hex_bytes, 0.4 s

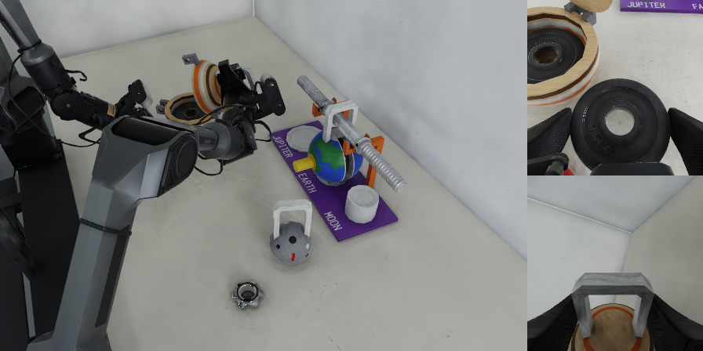R -57 513 795, -1 8 100, 30 95 -8, 62. L -221 616 722, 68 69 24, 37 -3 -93, 94. Camera 669, -1 71 71, 100 1 0

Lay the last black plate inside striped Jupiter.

800800800800800800C9084E7736B5669824950776
